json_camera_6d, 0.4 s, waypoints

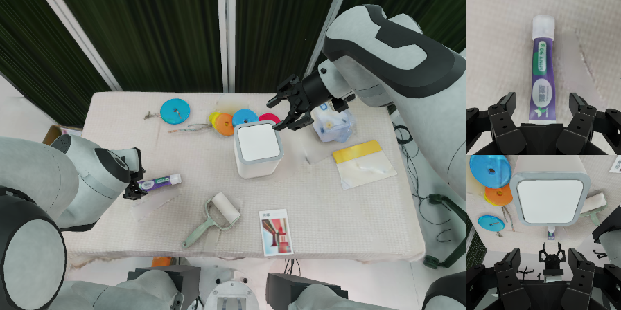R 112 -106 674, -68 39 63, 17 91 -38, 61. L -301 90 848, 23 32 92, 22 90 -37, 68. Camera 874, 0 -38 -92
{"right": {"position": [0.112, -0.106, 0.674], "rotation": [0.716, 0.148, 0.682, 0.170, 0.911, -0.376], "gripper": 0.061}, "left": {"position": [-0.301, 0.090, 0.848], "rotation": [0.950, -0.283, -0.134, 0.216, 0.903, -0.371], "gripper": 0.068}}

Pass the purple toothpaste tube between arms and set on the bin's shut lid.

{"right": {"position": [0.112, -0.106, 0.674], "rotation": [0.717, 0.148, 0.681, 0.170, 0.911, -0.377], "gripper": 0.061}, "left": {"position": [-0.295, 0.100, 0.875], "rotation": [0.950, -0.283, -0.133, 0.217, 0.903, -0.370], "gripper": 0.068}}
